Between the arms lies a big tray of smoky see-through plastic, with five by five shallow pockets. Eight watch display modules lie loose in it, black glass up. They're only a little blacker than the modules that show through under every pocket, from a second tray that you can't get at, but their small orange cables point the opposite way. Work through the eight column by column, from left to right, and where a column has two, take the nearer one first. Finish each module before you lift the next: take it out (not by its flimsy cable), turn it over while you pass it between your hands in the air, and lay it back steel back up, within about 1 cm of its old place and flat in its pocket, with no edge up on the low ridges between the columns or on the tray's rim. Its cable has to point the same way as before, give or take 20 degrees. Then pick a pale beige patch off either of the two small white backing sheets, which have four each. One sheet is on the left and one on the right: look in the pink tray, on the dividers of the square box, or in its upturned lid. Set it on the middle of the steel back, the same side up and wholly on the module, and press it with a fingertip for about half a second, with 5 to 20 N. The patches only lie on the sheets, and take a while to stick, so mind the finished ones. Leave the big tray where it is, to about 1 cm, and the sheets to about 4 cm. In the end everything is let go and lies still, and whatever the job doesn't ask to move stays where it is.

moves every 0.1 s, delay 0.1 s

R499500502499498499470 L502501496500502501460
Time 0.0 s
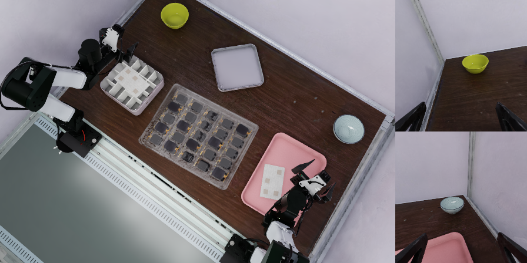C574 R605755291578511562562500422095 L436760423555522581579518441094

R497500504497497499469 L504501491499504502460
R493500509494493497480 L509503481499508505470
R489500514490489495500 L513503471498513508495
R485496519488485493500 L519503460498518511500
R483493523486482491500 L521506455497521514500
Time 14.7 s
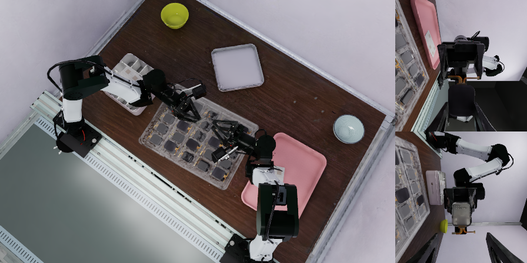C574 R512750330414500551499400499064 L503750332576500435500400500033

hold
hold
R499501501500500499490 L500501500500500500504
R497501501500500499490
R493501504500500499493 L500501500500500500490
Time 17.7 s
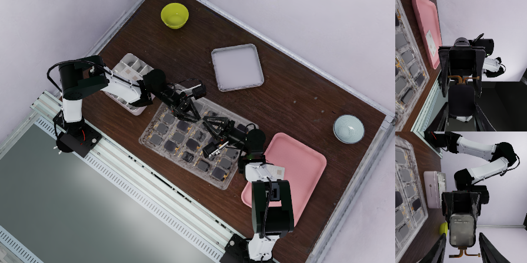C574 R505751334414501551498400499039 L503751332576500435501400501033

R499499500501500501493 L500499500500500499490
R500499500501500501493
R500498500501500501493
R500498499
R500498499
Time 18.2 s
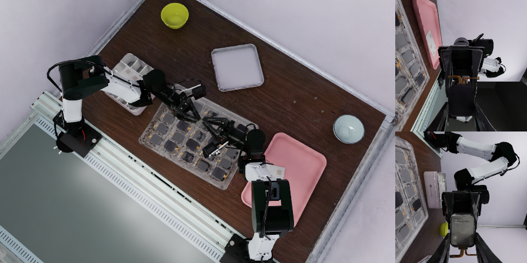C574 R505751334414501551499400500033 L502751332576500435501400501033

R500498499
R500498499
R500498499
R500498499
hold
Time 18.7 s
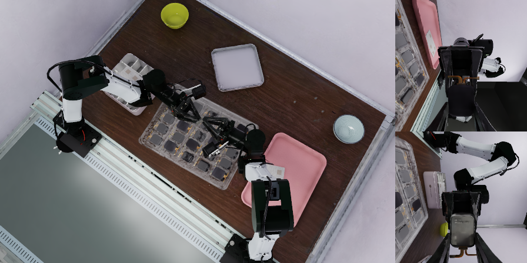C574 R505751334414501551499400500033 L503751332576500435501400501033

hold
hold
hold
L500500500501501500514
L500500500501500500513
L501501500501500500511
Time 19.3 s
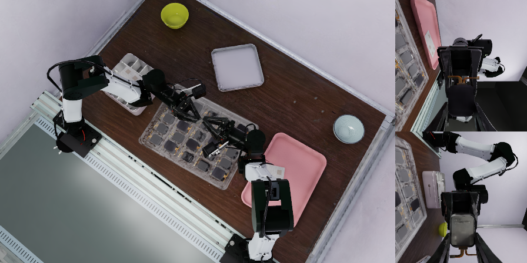C574 R505750334414499551499400497033 L503750333576499435499400500040

R500505500497500499490 L501503500
R500507500496500499490 L501503500
R500507500496500499490 L501503500
R500506500496500499490 L497504504499500503500
R500505500497500499490 L494503508499500503500
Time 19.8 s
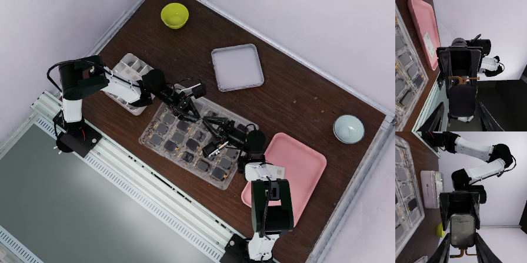C574 R505750334414499551499400497033 L502750333576499435498400499045

R498504500496501500490 L486503514500500504500
R497502500495502500490 L478504519501500505500
R492503501491504501490 L468505524505499508500
R489503502488506501490 L462504525509500509500
R485503504484509501490 L458506523513500513500
